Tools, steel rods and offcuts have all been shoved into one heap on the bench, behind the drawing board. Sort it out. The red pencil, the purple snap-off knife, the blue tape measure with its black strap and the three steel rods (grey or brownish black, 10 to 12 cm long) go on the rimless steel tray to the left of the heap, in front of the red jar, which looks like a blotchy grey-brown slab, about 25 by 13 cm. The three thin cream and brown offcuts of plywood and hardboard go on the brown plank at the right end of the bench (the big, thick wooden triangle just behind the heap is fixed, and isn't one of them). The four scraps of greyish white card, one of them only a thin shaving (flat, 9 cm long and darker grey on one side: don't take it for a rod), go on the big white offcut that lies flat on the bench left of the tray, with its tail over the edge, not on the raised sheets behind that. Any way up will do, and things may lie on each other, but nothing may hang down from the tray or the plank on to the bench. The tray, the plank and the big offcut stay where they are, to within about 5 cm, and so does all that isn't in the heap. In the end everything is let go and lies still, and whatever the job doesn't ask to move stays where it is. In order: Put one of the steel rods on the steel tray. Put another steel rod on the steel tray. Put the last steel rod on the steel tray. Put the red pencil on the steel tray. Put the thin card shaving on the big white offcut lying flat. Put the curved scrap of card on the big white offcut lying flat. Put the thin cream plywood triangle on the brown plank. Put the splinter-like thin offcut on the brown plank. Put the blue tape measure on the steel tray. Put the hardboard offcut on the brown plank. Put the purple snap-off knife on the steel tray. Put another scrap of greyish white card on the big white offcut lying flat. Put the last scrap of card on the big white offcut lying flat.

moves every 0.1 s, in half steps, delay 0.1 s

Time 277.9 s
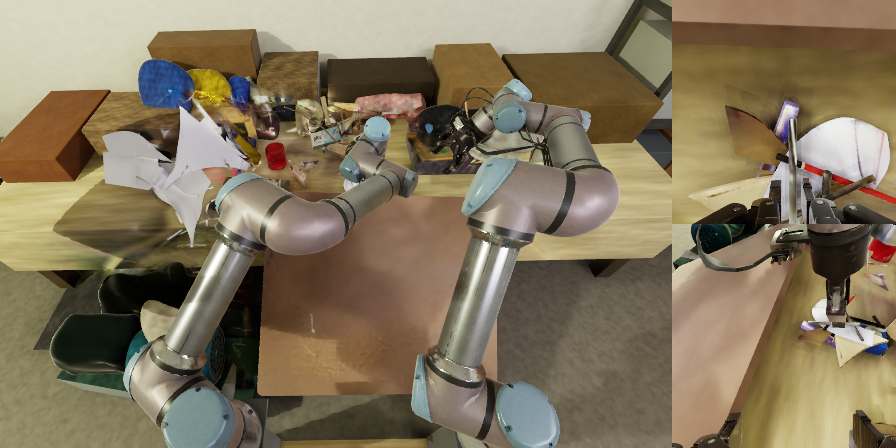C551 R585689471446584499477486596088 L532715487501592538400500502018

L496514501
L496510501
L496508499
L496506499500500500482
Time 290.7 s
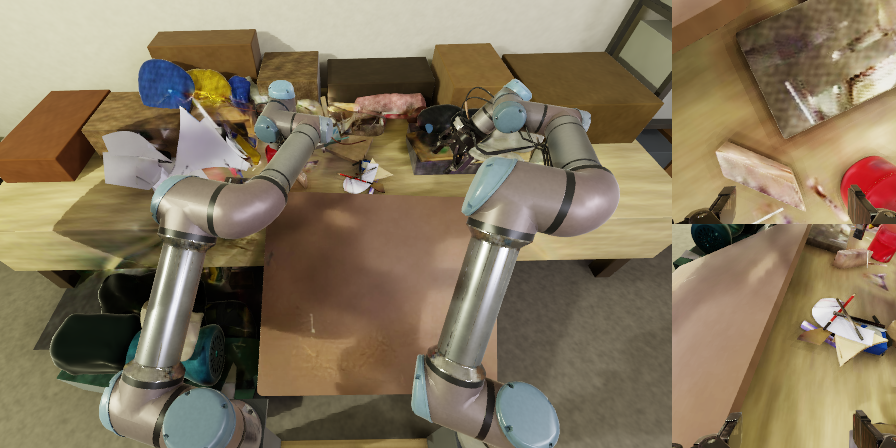C551 R585689471446584499477486596088 L462707498498599512416492553088

L772510507509552495500
L706508502506540497500
L752510484509548495500
L777512469509552495500
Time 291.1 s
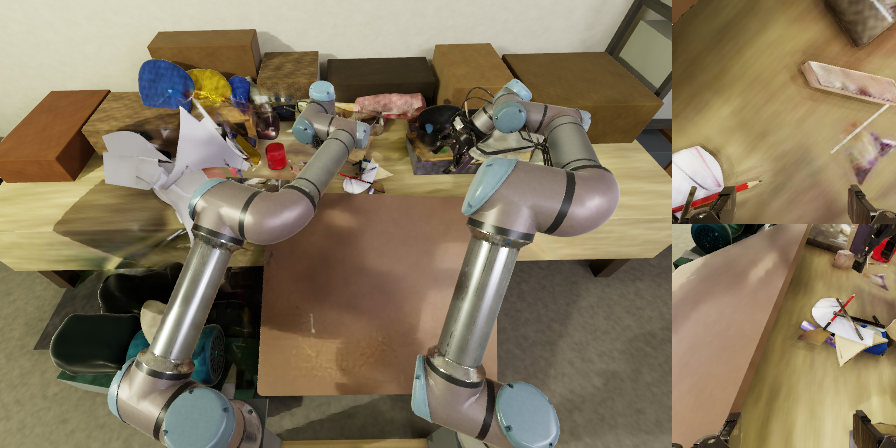C551 R585689471446584499477486596088 L495708500503599515429492570088

L734512470507544495500
L704510467507538495500
L633508476505526497500
L581508485502516498500
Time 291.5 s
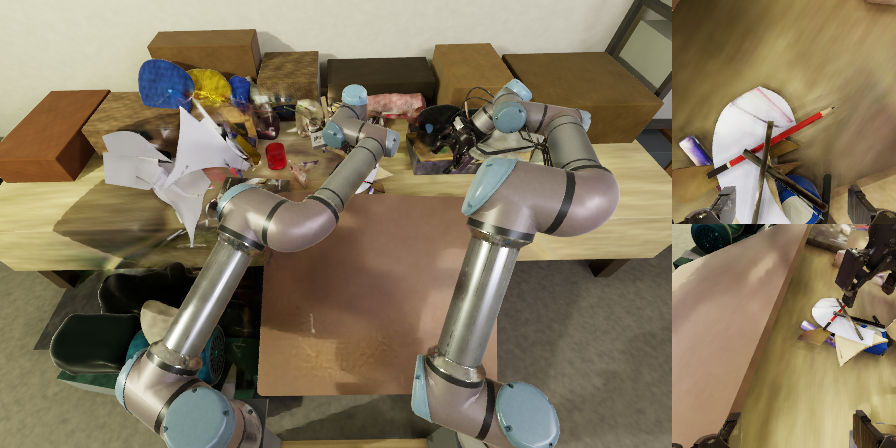C551 R585689471446584499477486596088 L523709497508598517443491582088

L544506492502508500500
L521506497
L510506499
L504504501
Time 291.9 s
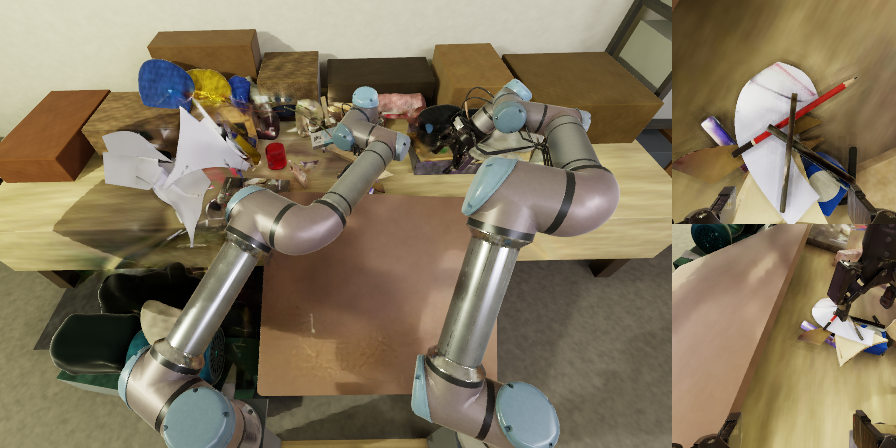C551 R585689471446584499477486596088 L531709496510598518447490584088

L502504500
L502504500
L502504500
L502504500
L500504500
L500504500
L500506500
L500506500
L500506500
L500504500
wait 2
L498506500497504495460
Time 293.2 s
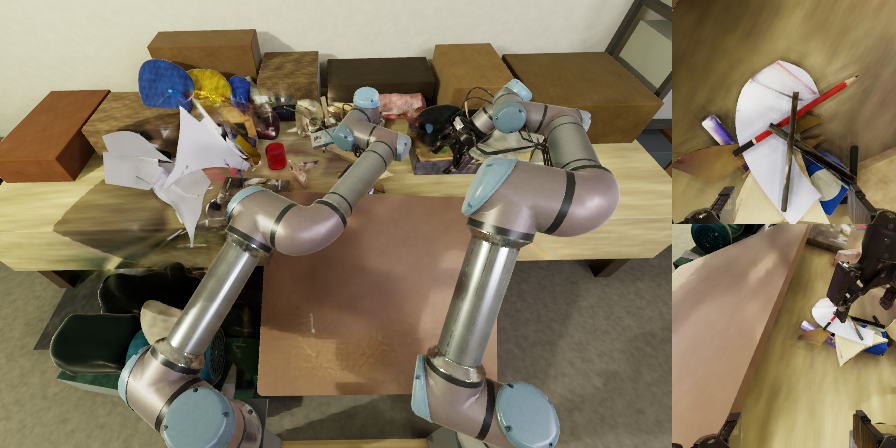C551 R585689471446584499477486596088 L531709496510598518447490584088

L496510499495508493460
L494512497491512491460
L490514499489514488490
L490514497489516488460
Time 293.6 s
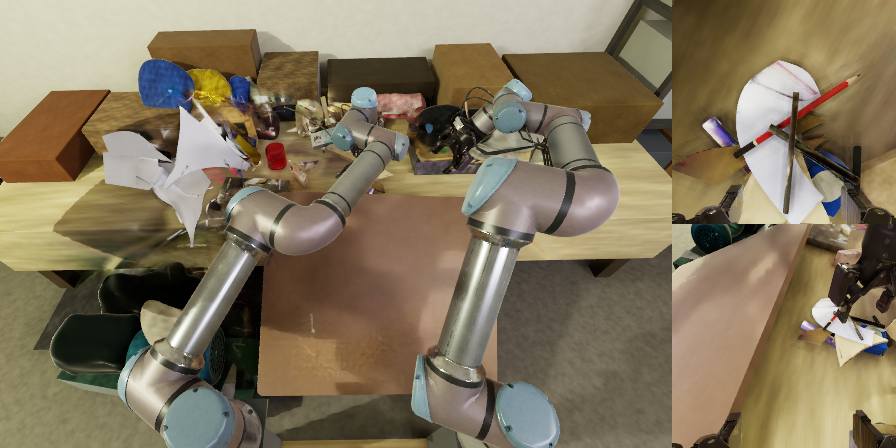C551 R585689471446584499477486596088 L531710495512598516449493586072

L488514496489516488460
L492520499491514491468
L496526499495510493470
L498528502497506495476
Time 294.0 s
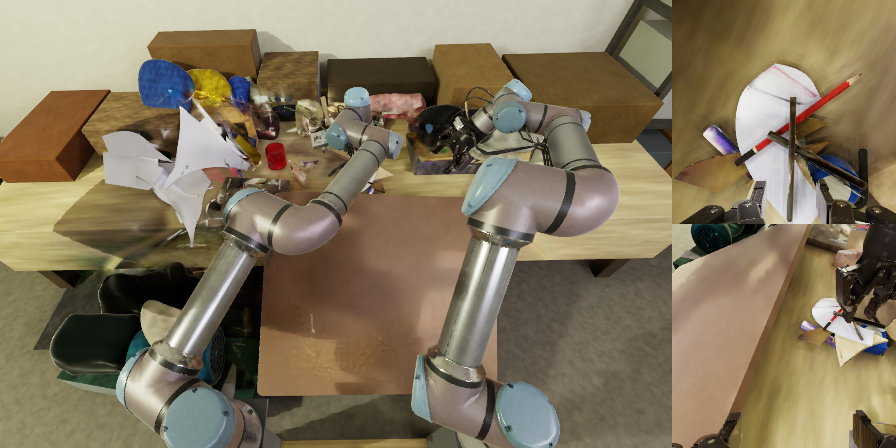C551 R585689471446584499477486596088 L530712495517598511454499589037

L500530502498502498487
L500528502
L500526502
L500520502
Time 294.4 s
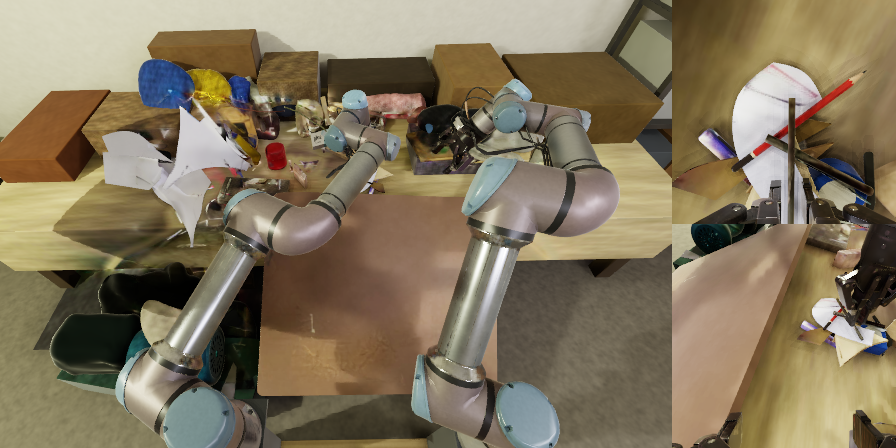C551 R585689471446584499477486596088 L530714495519598509456500590018

L500516502
L498512500
L498510500
L498506500500500500482
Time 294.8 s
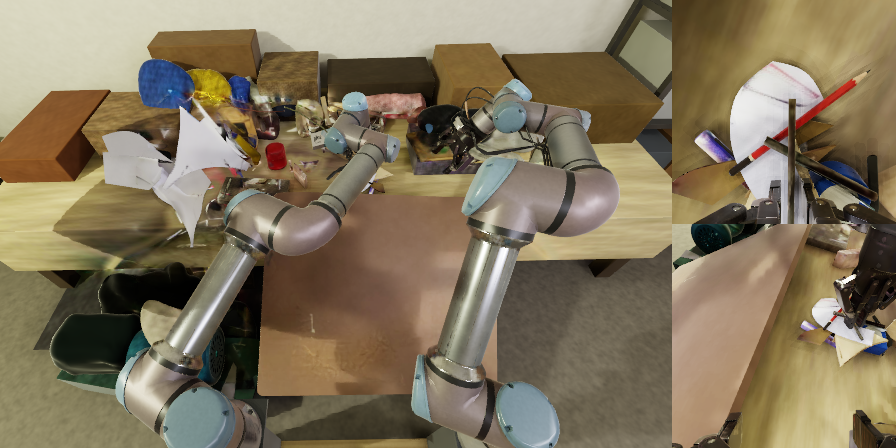C551 R585689471446584499477486596088 L530716495519598509456500590018

L498504500500500500482
L500500502500500500482
L500498502
L500498502500500500490
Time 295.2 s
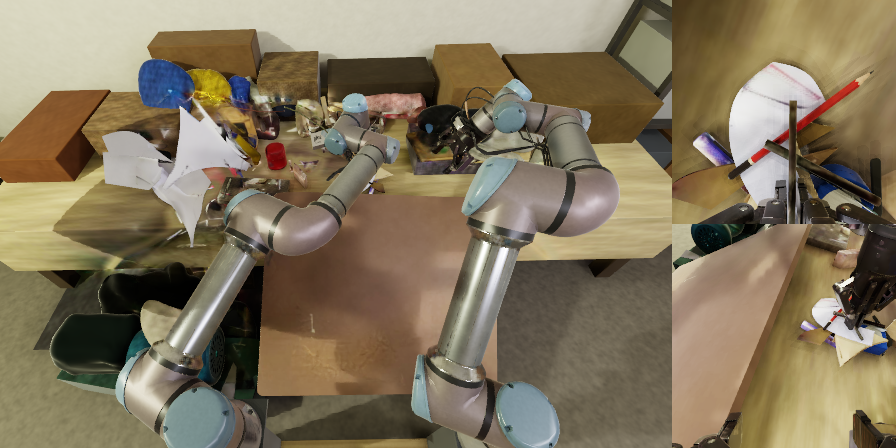C551 R585688471446584499477486596088 L530717495519598509456500590008

L500498502500500500495
L498502500500500500495
L498502500500500500495
hold
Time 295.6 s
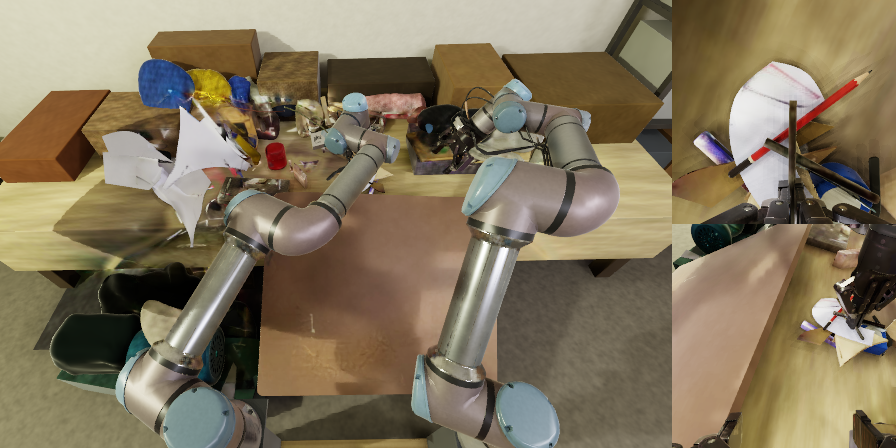C551 R585689471446584499477486596088 L530717495519598509456500590006

hold
hold
hold
L498484500
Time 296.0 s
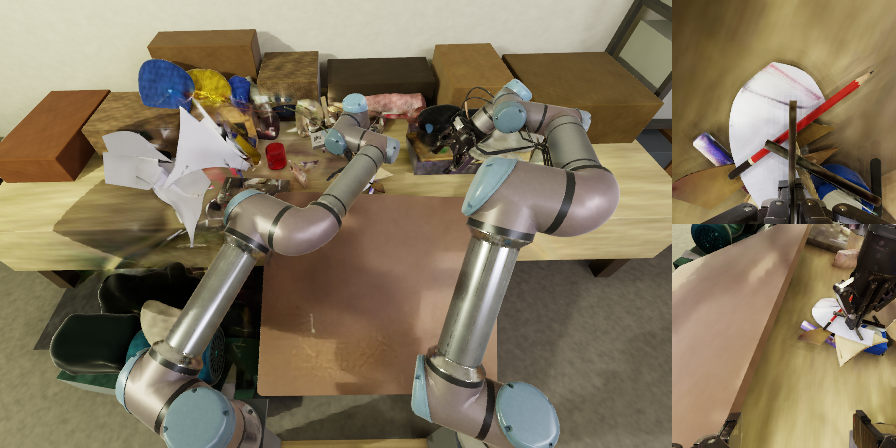C551 R585689471446584499477486596088 L530717495519598509456500590006

L498474500
L498462498
L498454498
L498456498
L495460489
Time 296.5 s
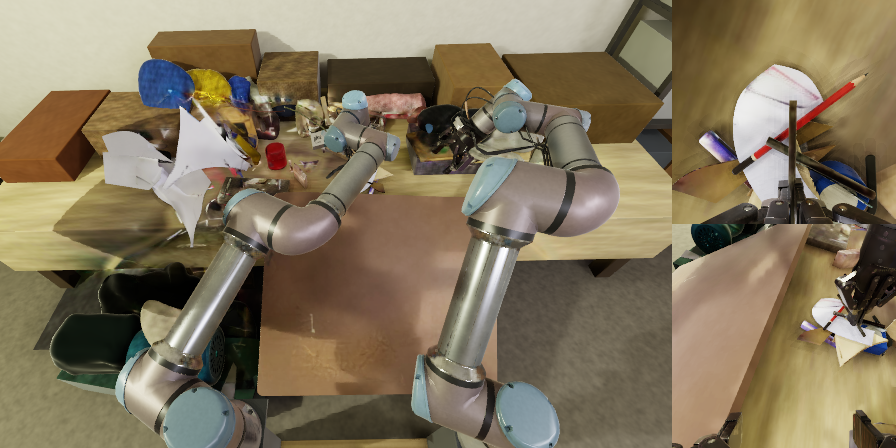C551 R585689471446584499477486596088 L530714495519598509456500590006

L493466481
L488468472
L487472466
L488476470
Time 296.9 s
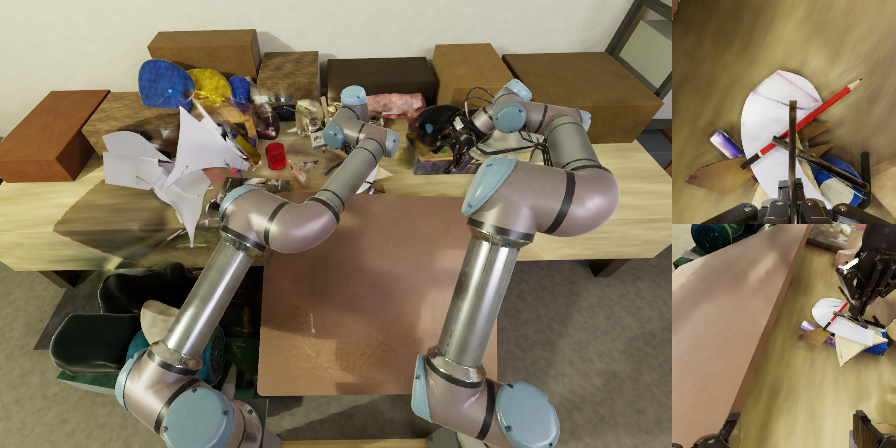C551 R585689471446584499477486596088 L529710493519598509456500590006

L491482477
L496490485
L499494492
L501496496
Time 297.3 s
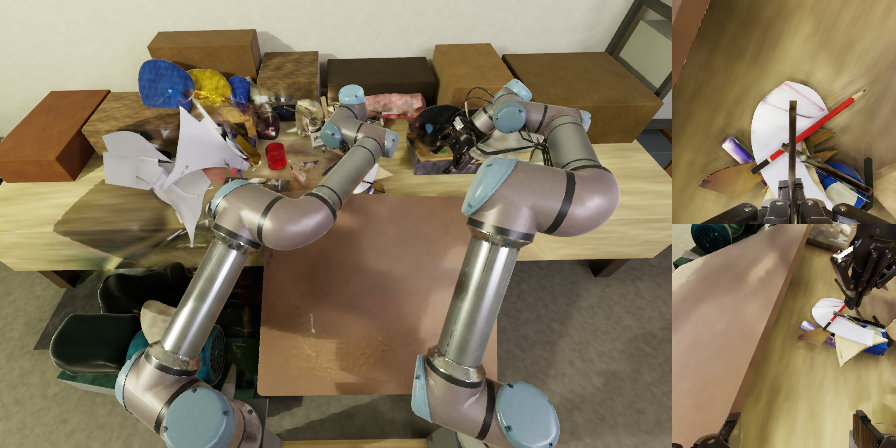C551 R585689471446584499477486596088 L527707490519598509456500590006

hold
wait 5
L464502509500492500495
L371504527498470502495
L234506544493440505495
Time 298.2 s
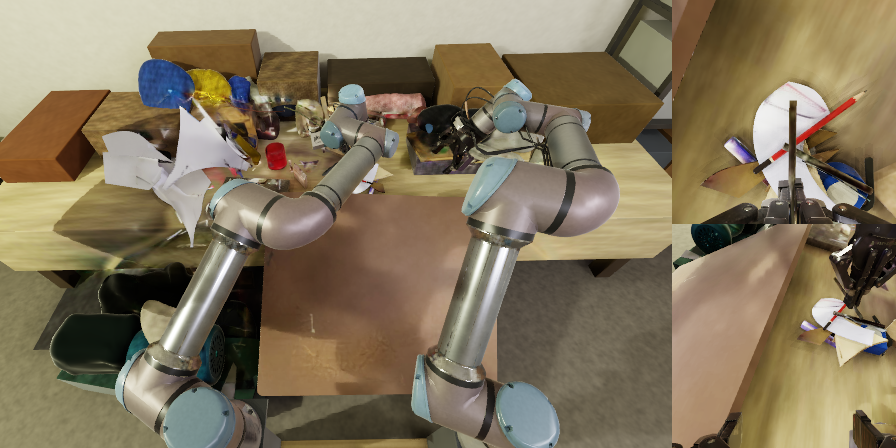C551 R585688471446584499477486596088 L526707490519598509455500589006

L248506540493444505495
L298504529495454503495
L211506517493436505495
L273506509495448503495
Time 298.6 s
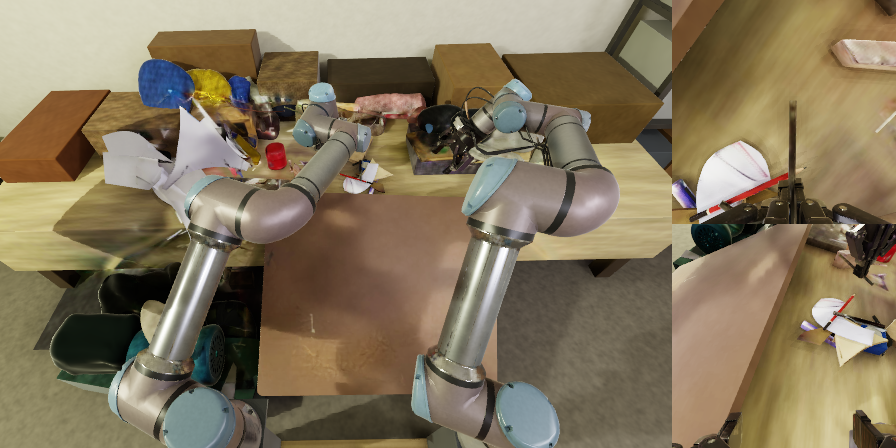C551 R585688471446584499477486596088 L499707494515598511437501578006

L144510488493420505495
L213508485495434503495
L280506482495450503495
L208510452494432503495
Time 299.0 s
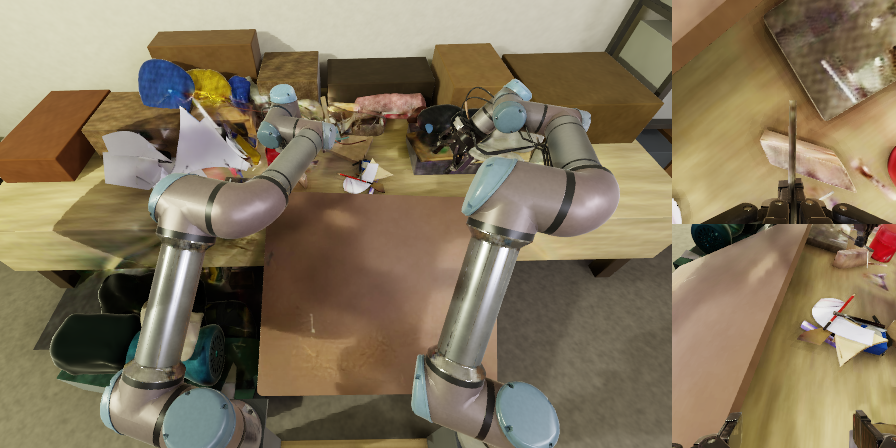C551 R585688471446584499477486596088 L465708495510599512419501558006

L274508457495448503495
L192512421493426505495
L259510433495442503495
L238510410495436503495
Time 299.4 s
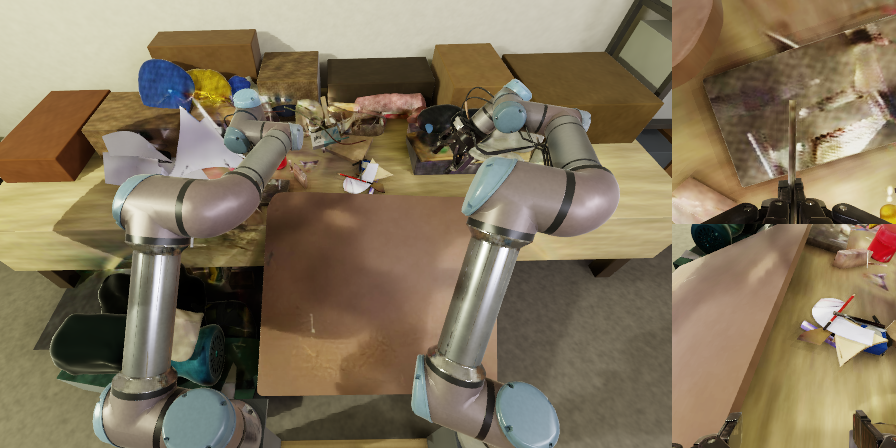C551 R585688471446584499477486596088 L439709490506599512408501540006

L308508429495452503495
L336508431496458501495
L389506453498472502495
L432504468498482502495
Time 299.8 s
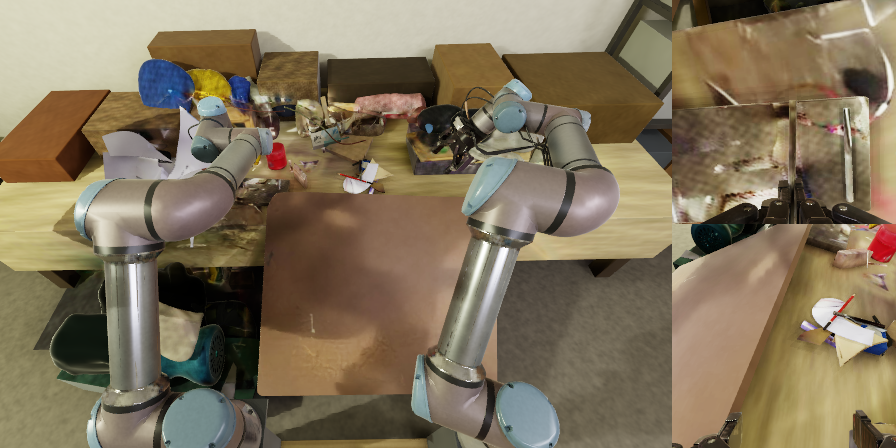C551 R585688471446584499477486596088 L409710480502599511401500515006

L460502482500490500495
L479502491
L489502494
L494502497
